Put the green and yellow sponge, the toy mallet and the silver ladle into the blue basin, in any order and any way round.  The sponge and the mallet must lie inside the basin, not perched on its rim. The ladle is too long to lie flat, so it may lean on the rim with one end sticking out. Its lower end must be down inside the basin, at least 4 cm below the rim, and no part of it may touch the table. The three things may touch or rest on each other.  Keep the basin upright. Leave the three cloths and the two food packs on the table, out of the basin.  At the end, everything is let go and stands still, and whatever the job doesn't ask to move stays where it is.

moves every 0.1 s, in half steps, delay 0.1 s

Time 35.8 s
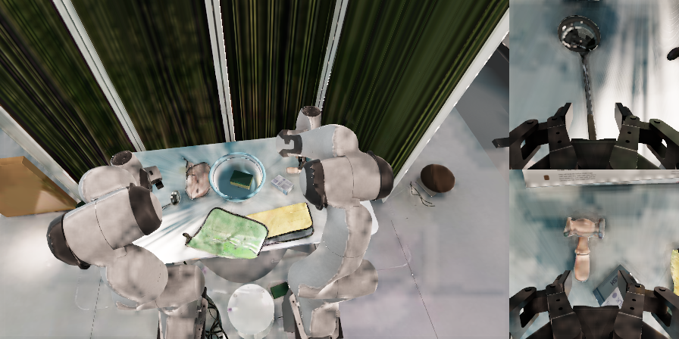C557 R552785442500600499508499400054e556656344 L390786391500600500550500413050e424646311

R500514516 L473506488500494500500
R500516516 L472508486500494500500
R500514514 L481506491500496500500
R501510510 L487506494500496500500
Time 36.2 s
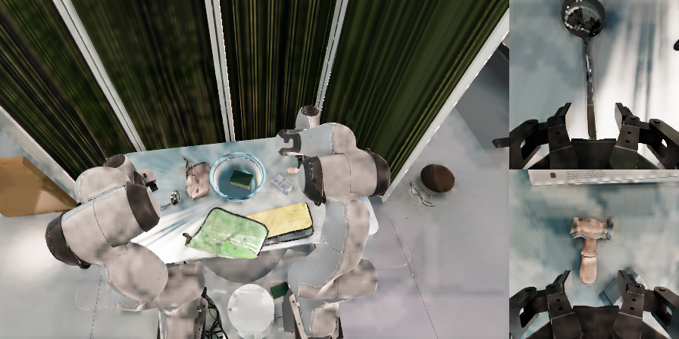C557 R552787445500600499508499400054e556658348 L385788389500600499554499416050e423646312

R501508508 L487504494
R501508506 L488504496
R501510508 L490504497500498500500
R501512510 L490504497500496500500
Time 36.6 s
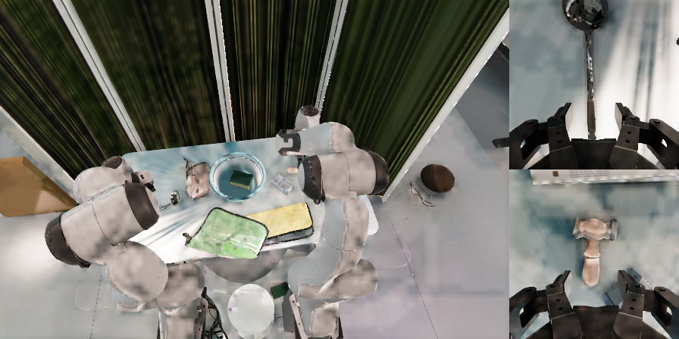C557 R552789446500600500508500400054e556659349 L383788388500600500555499417050e423646313

R502512512 L489504494
R501508508 L492502497
R501502504
hold
